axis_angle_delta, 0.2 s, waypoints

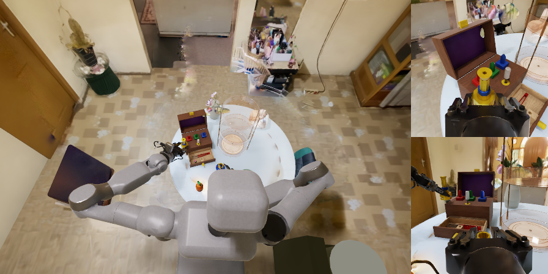R 383 -41 107, 81 52 -27, 54 -84 0, 27. L 503 198 129, 69 -35 -63, -45 -89 0, 43. Camera -93 43 1331, 48 2 -88, 5 -100 0

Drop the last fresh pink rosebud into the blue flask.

right position: 0.6 3.1 0.8; rotation: -0.51 0.86 0.08 11.3; gripper: 2.8
left position: 0.2 0.0 0.2; rotation: -0.26 -0.96 0.05 0.2; gripper: 0.0
